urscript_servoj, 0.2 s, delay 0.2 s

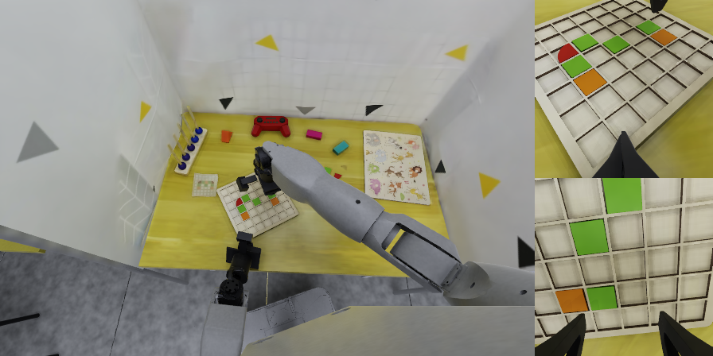R joints -18 -13 36 74 65 -27 79, 535 -77 50, 1 0 -100, 100 5 1, 57. L joints -23 10 -20 -91 -4 6 7, 390 37 23, 75 -43 -51, -50 -87 -1, 0. Torso joints -139. Base. Head -17 64. Camera 178 37 886, 42 -13 -90, -31 -95 -1
servoj([-0.3122, -0.2355, 0.6367, 1.2842, 1.1271, -0.4660, 1.3861]) # right
rq_move(94) # right
servoj([-0.4083, 0.1718, -0.3520, -1.5835, -0.0683, 0.1048, 0.1233]) # left
rq_move(255) # left
set_torso([-0.139])
set_base([0.000, 0.000, 0.0000])
set_head([-0.3047, 1.1246])

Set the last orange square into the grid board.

servoj([-0.2983, -0.3239, 0.6100, 1.3093, 1.0632, -0.4768, 1.3811]) # right
rq_move(90) # right
servoj([-0.4113, 0.1720, -0.3530, -1.5934, -0.0721, 0.1394, 0.1212]) # left
set_base([0.000, 0.000, -0.0005])
set_head([-0.3047, 1.1256])
